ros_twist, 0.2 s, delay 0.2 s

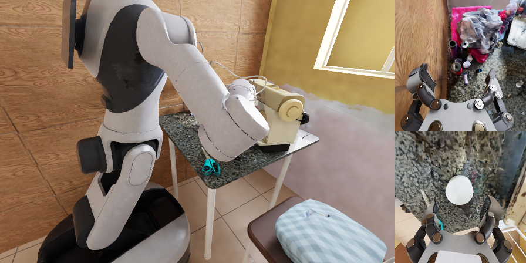R 299 -234 65, 18 28 -94, 85 -52 1, 100. L 456 227 188, 80 -16 -58, -18 -98 3, 121. Camera -239 -666 467, 55 68 -48, 78 -63 1

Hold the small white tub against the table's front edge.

right_twist: {linear: {x: 0.009, y: 0.026, z: -0.079}, angular: {x: 0.00, y: 0.03, z: 0.02}}
right_gripper: {position: 0.086}
left_twist: {linear: {x: 0.000, y: 0.000, z: 0.000}, angular: {x: 0.00, y: 0.00, z: 0.00}}
left_gripper: {position: 0.121}
